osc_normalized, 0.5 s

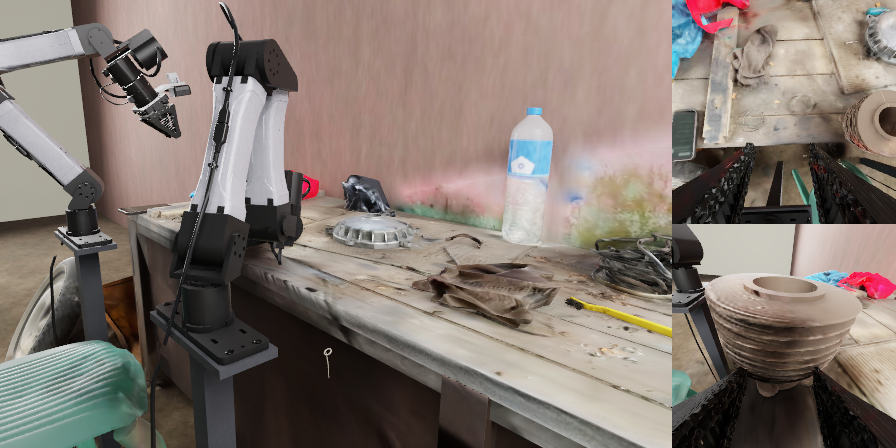R 238 -17 58, 12 97 -20, 99 -11 8, 58. L 210 269 245, 58 -2 -81, -6 -100 -2, 49. Camera -254 -850 292, 65 72 -23, 75 -67 1

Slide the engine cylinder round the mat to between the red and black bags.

[0.024, 0.124, -0.011, -0.001, 0.028, 0.031, -0.21, -0.163, -0.237, -0.227, 0.044, -0.179, 0.041, -0.05]
